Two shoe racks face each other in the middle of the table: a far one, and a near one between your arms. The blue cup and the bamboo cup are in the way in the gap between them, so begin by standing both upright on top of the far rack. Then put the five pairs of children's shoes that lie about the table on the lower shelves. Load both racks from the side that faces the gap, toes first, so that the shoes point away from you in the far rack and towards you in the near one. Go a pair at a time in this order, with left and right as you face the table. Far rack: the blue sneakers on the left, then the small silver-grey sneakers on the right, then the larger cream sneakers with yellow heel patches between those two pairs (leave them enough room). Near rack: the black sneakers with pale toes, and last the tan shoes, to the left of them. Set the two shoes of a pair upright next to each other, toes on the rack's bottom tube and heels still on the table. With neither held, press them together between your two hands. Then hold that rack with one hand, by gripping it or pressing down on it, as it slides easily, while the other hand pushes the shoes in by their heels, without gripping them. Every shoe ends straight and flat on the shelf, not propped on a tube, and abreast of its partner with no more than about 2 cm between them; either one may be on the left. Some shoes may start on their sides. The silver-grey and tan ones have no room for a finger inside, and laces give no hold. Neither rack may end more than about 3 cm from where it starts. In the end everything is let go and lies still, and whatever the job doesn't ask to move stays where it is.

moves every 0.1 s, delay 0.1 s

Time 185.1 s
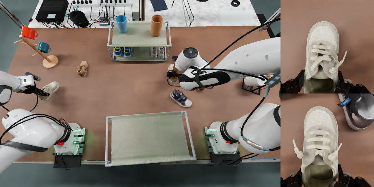C570 R560714363501599514600500494062e613569288 L320714332506599512590500457064e318618208

hold
R500502501 L502499500
R500502501 L503499501
R500502501 L503499501
R499502501 L504499501
R499502502 L504500501
R499501502 L503500501
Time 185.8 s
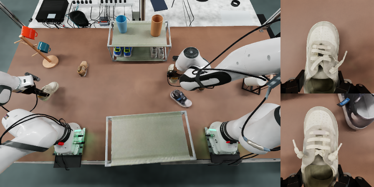C570 R560714363501599514600500494062e614569288 L320714331506599512590500457064e318618207

R499501502 L502500501
R499501502
R499501502
R499501502
R499501502
R499501502
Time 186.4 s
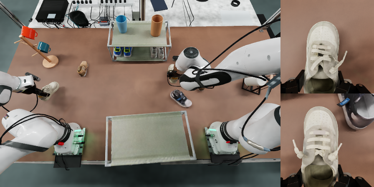C570 R560714363501599514600500494062e614569288 L320713332506599513590500457064e318618207

R499501502
R499501502
R499501502
R497498503 L500494500
R494494504 L501488500
R481492511501499500490 L504475501
R469492516502498500490 L508464501
R450497524504498500490 L522451504498500501490
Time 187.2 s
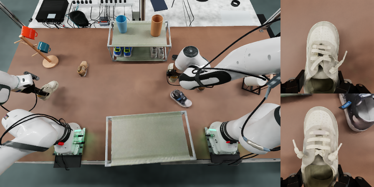C570 R558712365500599515600501494062e613569288 L321710332506599513591500458064e319618206

R436503531505498499490 L534444507
R426513538505499499490 L552446513496500502490e483492521
R420520543506499498490 L565451518495499502490e473487537
R419526547507500498490 L578462525495499501490
R420529549507500498490 L585469530495500501490
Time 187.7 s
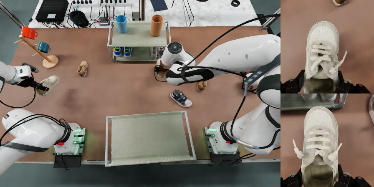C570 R532712376498598521600503499062e600578295 L339689335506599510590499457064e316614212

R429531546507500498490 L587478532495500501490
R437530544507500498490 L585485532494500502490
R455528536506501498490 L581491534493499504490
R469525530505501498490 L579495540494498505490e502432613
R484521523504502498490 L578499545495496506490e519427616
